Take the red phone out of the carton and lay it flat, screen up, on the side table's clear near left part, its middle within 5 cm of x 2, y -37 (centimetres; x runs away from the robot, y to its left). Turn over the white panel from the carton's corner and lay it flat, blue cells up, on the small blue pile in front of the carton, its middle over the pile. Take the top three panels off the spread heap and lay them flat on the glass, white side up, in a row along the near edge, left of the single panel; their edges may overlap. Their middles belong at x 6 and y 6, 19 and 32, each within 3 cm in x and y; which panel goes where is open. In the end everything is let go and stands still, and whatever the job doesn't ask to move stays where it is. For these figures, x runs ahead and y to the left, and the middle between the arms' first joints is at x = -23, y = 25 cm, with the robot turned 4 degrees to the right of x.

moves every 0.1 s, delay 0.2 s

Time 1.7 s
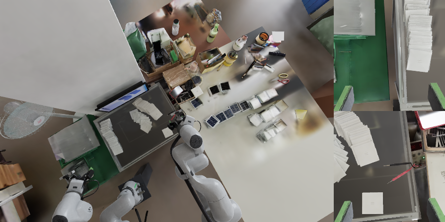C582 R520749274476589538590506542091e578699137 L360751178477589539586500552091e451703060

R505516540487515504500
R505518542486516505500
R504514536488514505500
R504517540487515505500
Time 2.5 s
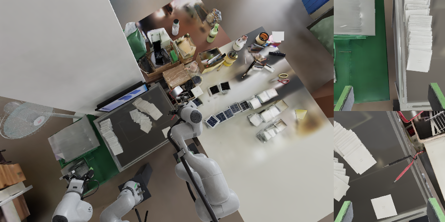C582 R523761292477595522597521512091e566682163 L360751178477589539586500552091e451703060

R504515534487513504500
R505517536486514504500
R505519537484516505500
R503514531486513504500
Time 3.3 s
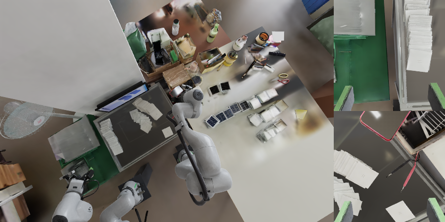C582 R527773311473596506594527480091e555677192 L360751178477589539586500552091e451703060

R504518538484516505500
R503514532487513505500
R504516536486514505500
R504518538484515505500
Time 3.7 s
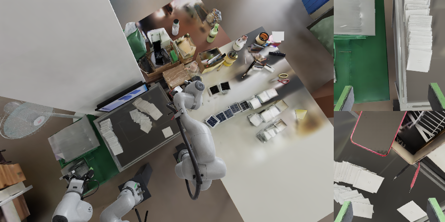C582 R529779320470595498589527463091e550680207 L360751178477589539586500552091e451703060

R502513533486513505500
R503515535486513504500
R503515534487513504500
R502513533487513505500
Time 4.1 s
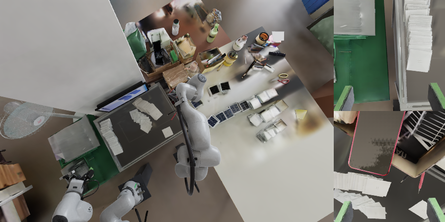C582 R530785328466593490582525449091e546685221 L360751178477589539586500552091e451703060

R501508525490510504500
R501506522491508504500
R499503519492508503500
R499502518492507504500
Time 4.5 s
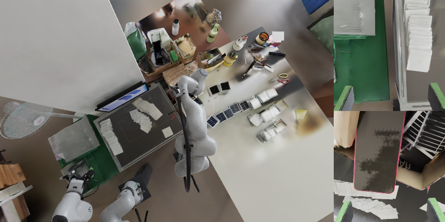C582 R532791335462591485576521439091e544691232 L360751178477589539586500552091e451703060

R499501516493507503500
R499501514494506503500
R499500513494505503500
R498500512494505504500
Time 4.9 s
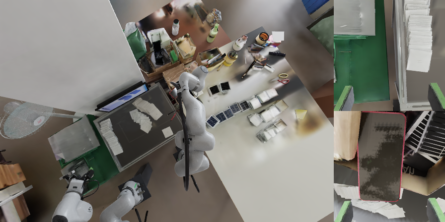C582 R533793339460590483572519433091e544696237 L360751178477589539586500552091e451703060

R498499511494505504500
R498499510495505503500
R497497507496504503500
R496496505497503503500
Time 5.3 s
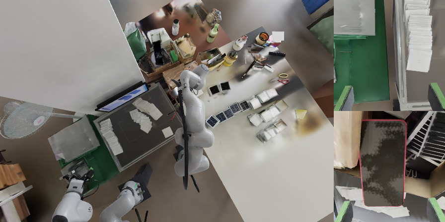C582 R533794342458589481569517430091e544699241 L360751178477589539586500552091e451703060

R495494503497502503500
R495493502498502503500
R496493501498501503500
R496493501498501503500
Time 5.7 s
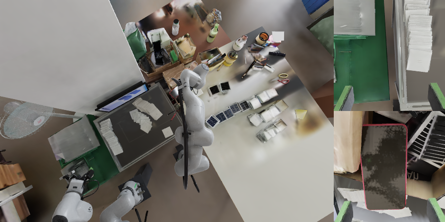C582 R533795343458589481568517429091e544700242 L360751178477589539586500552091e451703060

R497495501498501502500
R498497501
hold
hold
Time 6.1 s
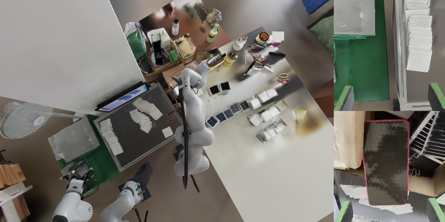C582 R532793343456588480567517428091e544700243 L360751178477589539586500552091e451703060

hold
hold
hold
hold
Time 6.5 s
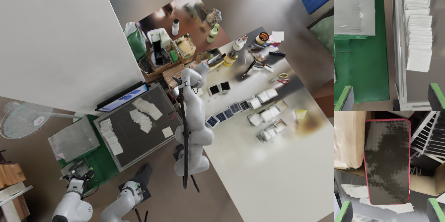C582 R532793343456587479567517428091e544701243 L360751178477589539586500552091e451703060

R492512496
R484523492
R481529490
R480533490
R482531491
R485526492
R488522493
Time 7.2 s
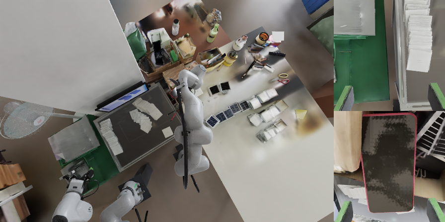C582 R526801341455586477568516428091e543702244 L360751178477589539586500552091e451703060

R492516494
R495514495
R496513496503500500500
R496513496503500500500
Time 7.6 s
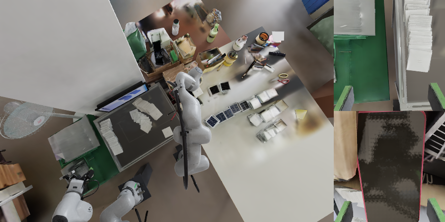C582 R523806339455586477567516428091e541702244 L360751178477589539586500552091e451703060

R496513496503500499500
R496514497504499499500
R496514497504499499500
R497511497504499499500
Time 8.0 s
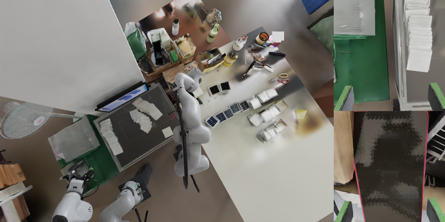C582 R521808338455586477567516427091e541703244 L360751178477589539586500552091e451703060

R499509497504499499500
R500506498504499499500
R501505498504499499500
R501505498504499499500
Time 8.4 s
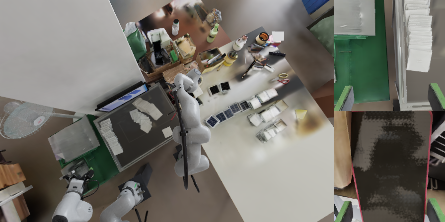C582 R520810338455586477567516427091e540703245 L360751178477589539586500552091e451703060

R501505498504499499500
R500503497503499499500
R500500497
R501497497
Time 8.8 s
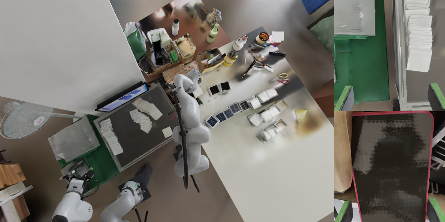C582 R520812338455587478567517428091e540703244 L360751178477589539586500552091e451703060

R501495498
R501496498
R501498499
hold
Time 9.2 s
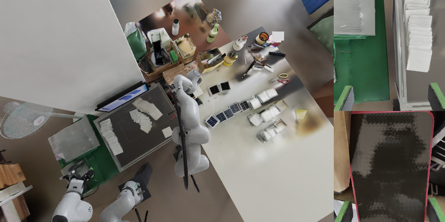C582 R520811338456587479567517428091e540702244 L360751178477589539586500552091e451703060

hold
R500502501
R499502501
R500501502
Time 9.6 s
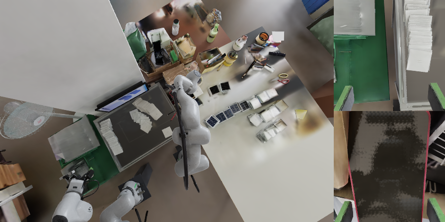C582 R521811337456587479567517428091e540701243 L360751178477589539586500552091e451703060

R500501502
R500501502
R500501502
R500501502
R500501502500500500460
R500501502500500500460
R500501502500500500460
R500501501500500500460
R500501501500500500460
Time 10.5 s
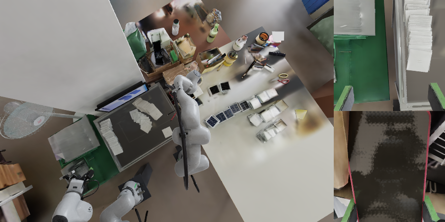C582 R521811337456587479567517428078e540701243 L360751178477589539586500552091e451703060

R500501501500500500460
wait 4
R498496495
R497490488
R496483481
R494476473
R495465466
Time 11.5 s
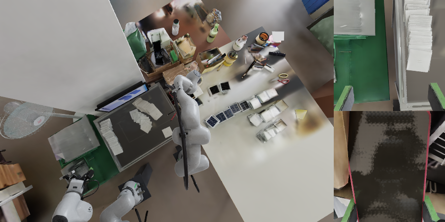C582 R520811337456587479567517428078e540700242 L360751178477589539586500552091e451703060

R498456461
R503448458
R507444455
R507455461
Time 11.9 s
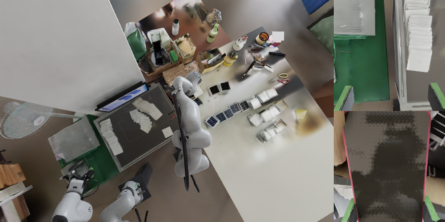C582 R518803332454587480568519429078e540695236 L360751178477589539586500552091e451703060

R505469467
R504482473497500499490
R503491477496500498490
R503493481496500498490
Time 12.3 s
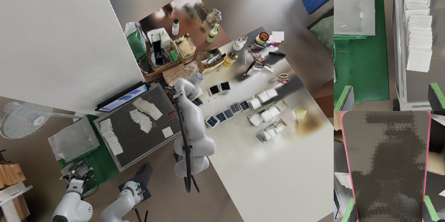C582 R519794327454587482567521429078e542689229 L360751178477589539586500552091e451703060

R503492483497500498490
R502490486497500498490
R502490489
R501493494
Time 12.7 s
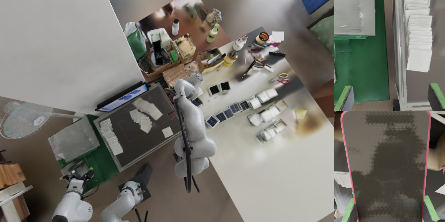C582 R520794324455587480567518428078e543688227 L360751178477589539586500552091e451703060

R501497497
R500501500
R500503501
R500503502
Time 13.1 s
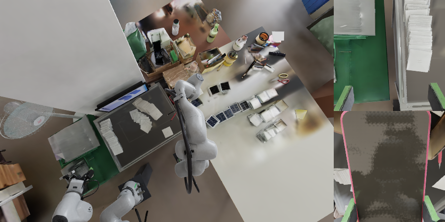C582 R520791322455587479567517428078e544687225 L360751178477589539586500552091e451703060

R500503503
R500502503
R500502503
R500502503
R500502503
R500502503
R500502504
R500501504
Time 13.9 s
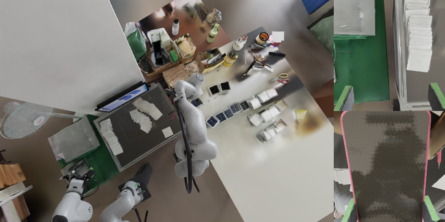C582 R520792321455587479567517428078e544687225 L360751178477589539586500552091e451703060

R500500504
R500499504
R500499503
hold
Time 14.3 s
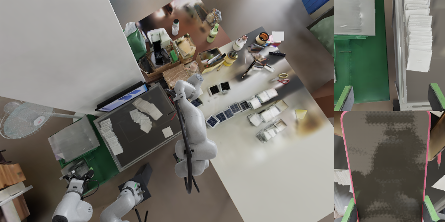C582 R520792322456587479567517428078e543687225 L360751178477589539586500552091e451703060

hold
hold
hold
R512501491502501497490
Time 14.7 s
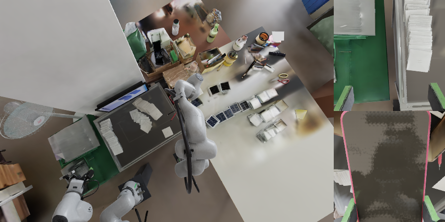C582 R520792322456587479567517428078e543687225 L360751178477589539586500552091e451703060

R525502482503503493490
R536502474504504490490
R529499473504505492490
R528497468505505492490
R529497465505506491490
